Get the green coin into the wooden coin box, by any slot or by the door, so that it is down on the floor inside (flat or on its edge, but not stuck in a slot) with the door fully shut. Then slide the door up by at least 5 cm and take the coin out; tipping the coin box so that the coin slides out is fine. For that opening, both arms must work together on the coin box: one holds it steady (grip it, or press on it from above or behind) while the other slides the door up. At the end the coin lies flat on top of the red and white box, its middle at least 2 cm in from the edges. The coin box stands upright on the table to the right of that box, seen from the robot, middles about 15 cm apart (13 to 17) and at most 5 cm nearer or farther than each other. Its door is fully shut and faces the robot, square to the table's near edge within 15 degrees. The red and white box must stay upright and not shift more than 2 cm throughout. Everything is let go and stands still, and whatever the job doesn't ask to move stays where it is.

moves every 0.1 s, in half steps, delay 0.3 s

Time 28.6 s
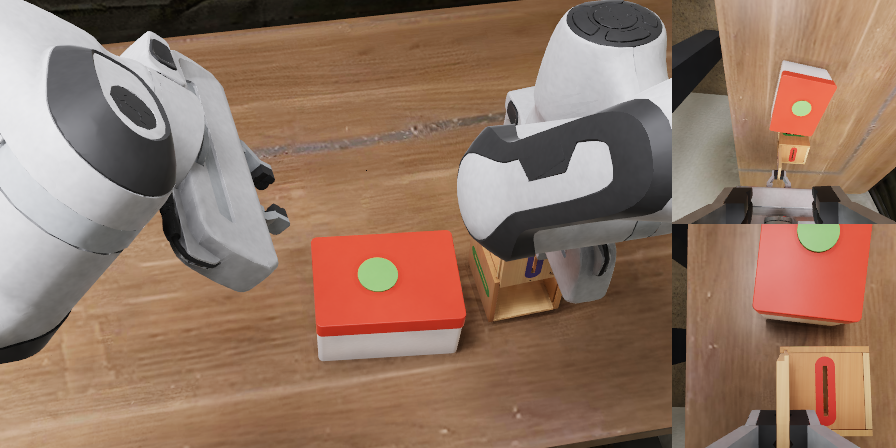C554 R551683374500600501481499598006e566558283 L487641357561577519471500596033e448553240

R500534502
R500524502
R500520502
R500520502
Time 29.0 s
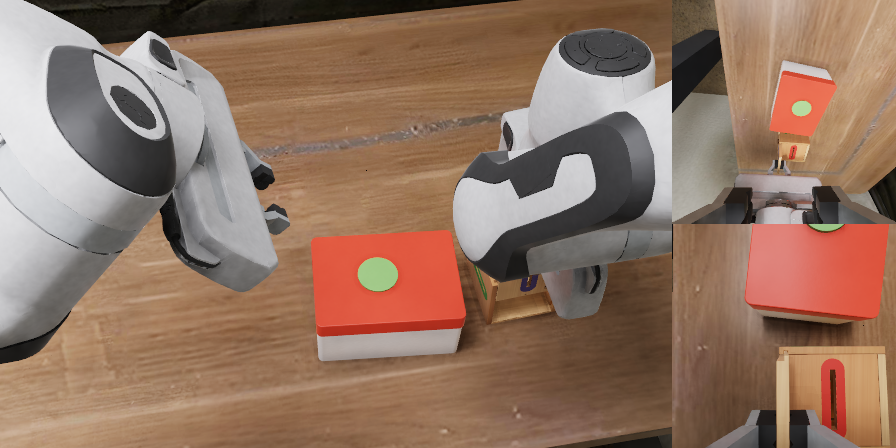C554 R551688374500600501481499598006e565560287 L487641357561577519471500596033e448553240

R498518502
R498516502
R500518502
R500516502
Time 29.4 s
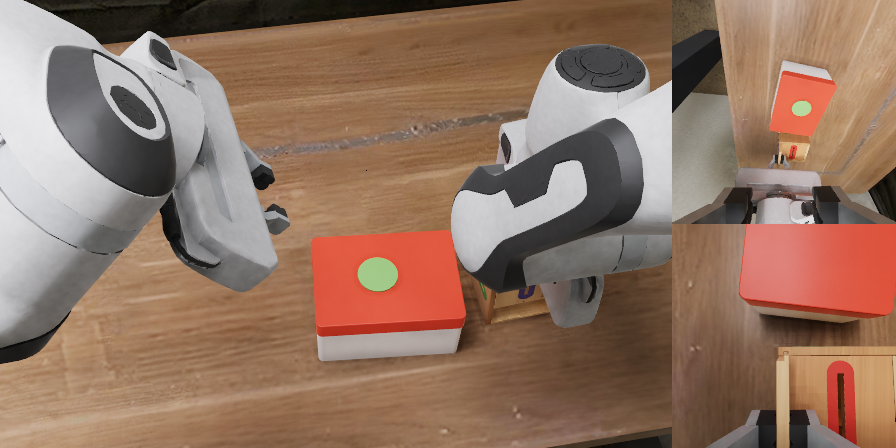C554 R551692374500600501481499598006e565561290 L487641357561577519471500596033e448553240

R500510502
R500504502
hold
hold
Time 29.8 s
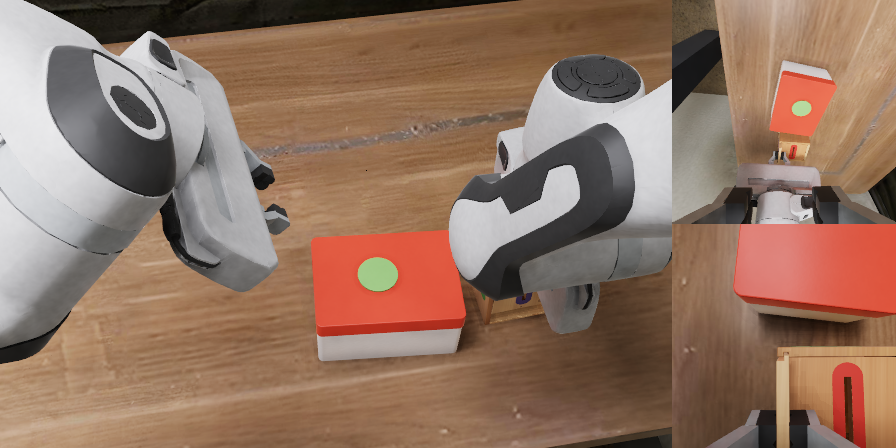C554 R551695374500600501481499598006e564562292 L487641357561577519471500596033e448553240

R500502500500500500514
R500502500500500500510
R500500500500500500510
hold
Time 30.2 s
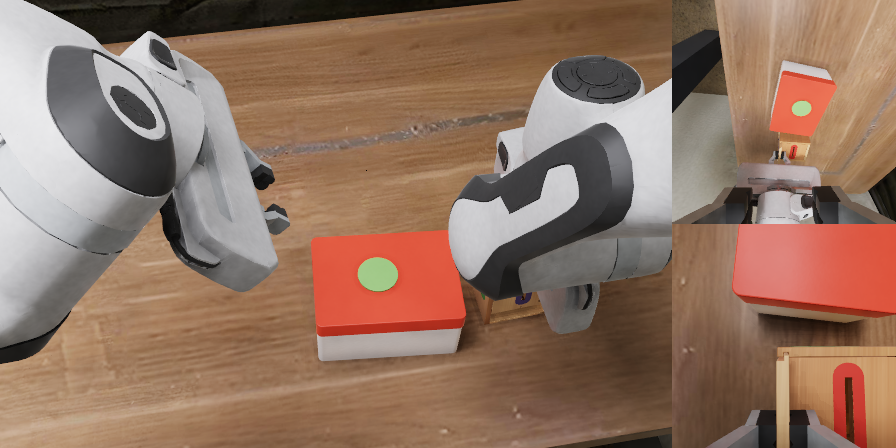C554 R551695374500600501481499598006e564563292 L487641357561577519471500596033e448553240

hold
hold
R500478500
R500456500
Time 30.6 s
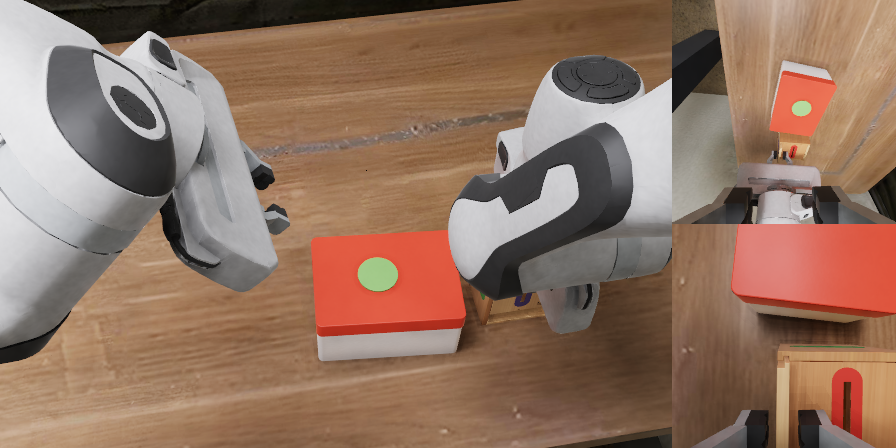C554 R551695374500600501481499598017e564562291 L487641357561577519471500596033e448553240

R502456490
R503478482
R505506474
R505510474
R505520483
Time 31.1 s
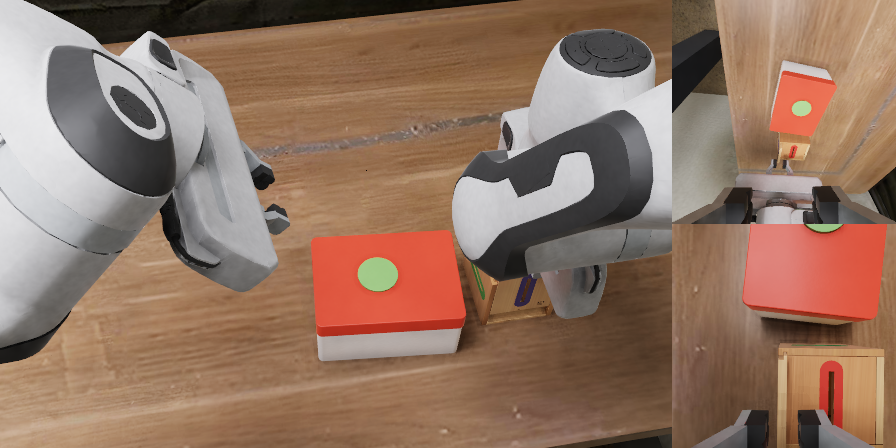C554 R551688374500600501481499598017e565560287 L487641357561577519471500596033e448553240

R503534493
R502534502
R500524502
R500508502
